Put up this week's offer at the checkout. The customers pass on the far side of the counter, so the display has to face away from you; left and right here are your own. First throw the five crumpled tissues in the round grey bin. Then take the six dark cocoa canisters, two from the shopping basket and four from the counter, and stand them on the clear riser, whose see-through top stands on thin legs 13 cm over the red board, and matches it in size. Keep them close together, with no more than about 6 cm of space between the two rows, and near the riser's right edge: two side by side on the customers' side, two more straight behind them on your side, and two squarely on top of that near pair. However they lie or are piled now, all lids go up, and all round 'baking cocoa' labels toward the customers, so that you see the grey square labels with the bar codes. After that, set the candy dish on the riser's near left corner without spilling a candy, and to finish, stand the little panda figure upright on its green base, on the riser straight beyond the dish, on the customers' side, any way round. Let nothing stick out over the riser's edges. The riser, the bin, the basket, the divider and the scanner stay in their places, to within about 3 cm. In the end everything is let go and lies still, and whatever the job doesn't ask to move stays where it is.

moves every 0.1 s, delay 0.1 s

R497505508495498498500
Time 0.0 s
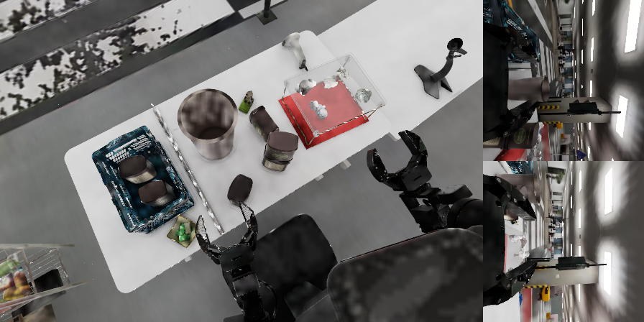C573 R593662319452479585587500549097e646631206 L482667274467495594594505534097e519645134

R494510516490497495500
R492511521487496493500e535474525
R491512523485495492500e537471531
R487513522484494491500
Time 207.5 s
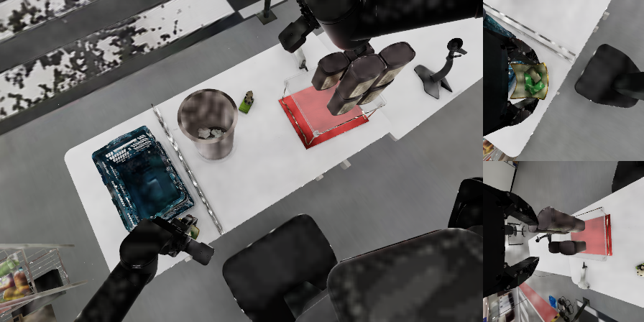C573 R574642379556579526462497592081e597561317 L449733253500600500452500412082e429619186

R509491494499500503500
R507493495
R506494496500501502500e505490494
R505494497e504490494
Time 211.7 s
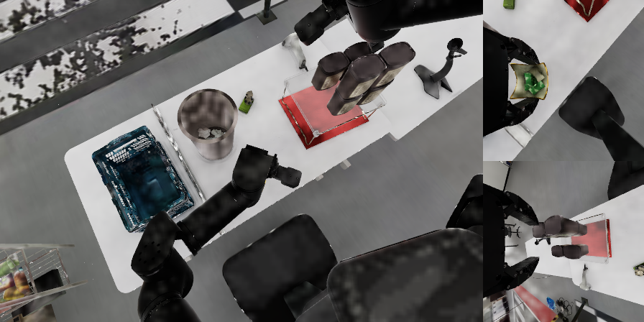C573 R579637375552582524463496593081e605555313 L508728300500600499467499406082e461640234

L502508501
L501509500
L501510499
L502509499
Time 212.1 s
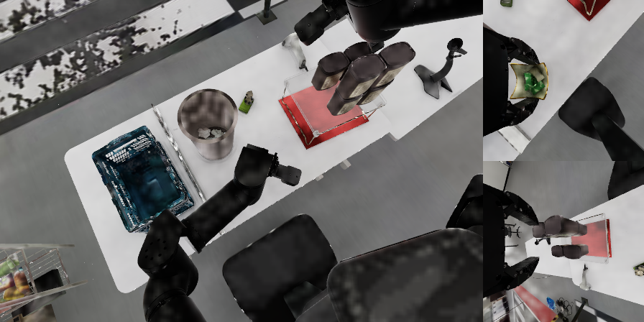C573 R579637375552582524463496593081e605555313 L509731301500600499468499405082e463641235

L502509499
L502509499
L501507499
L501505498
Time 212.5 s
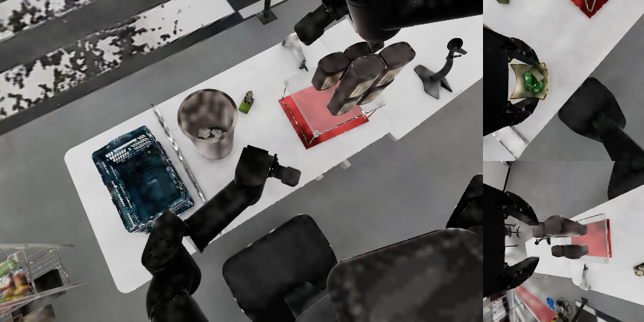C573 R579637375552582524463496593081e605555313 L509734301500600499468499405082e464642235

L501502499
L502502499
L502502499
L501501499
L501501499
L501502499
L501502499
L501501499
hold
L501501499
L501501499
L501502499
L501501499
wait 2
L501506500501500501490
L502510499
L502510498500500501490
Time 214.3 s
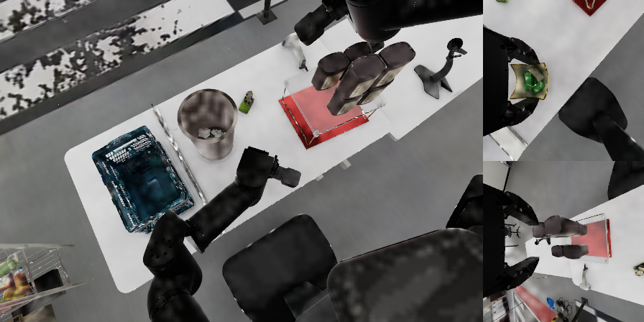C573 R579637375552582524463496593081e605555313 L510736301500600499467499406082e465643235

L500508500
L500508501
L499508500
L500506499
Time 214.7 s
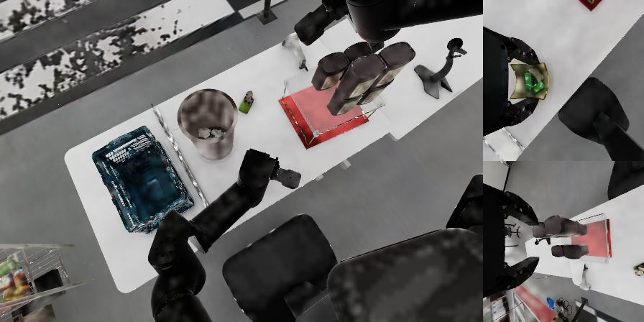C573 R579637375552582524463496593081e605555313 L510739301499600499467499405082e467644235

L500505500
L501505500
L500503500500501501515
L500501499500501501515
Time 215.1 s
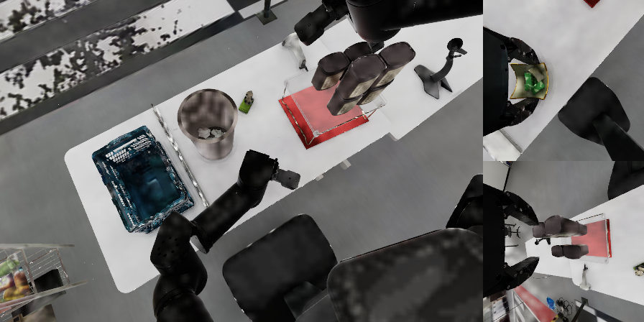C573 R579637375552582524463496593081e605555313 L510741301499600499467499406083e467644235

L500500500500500500513
L500500500500500500506
hold
hold
